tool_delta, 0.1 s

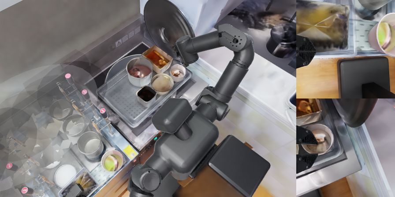R 237 1063 851, 22 95 24, 43 13 -89, 20. L -349 1251 93, 26 93 27, 69 1 -72, 1. Camera 1331, 0 87 49, 100 0 0

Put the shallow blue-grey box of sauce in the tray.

R500500500500500500501 L534508481501500501499
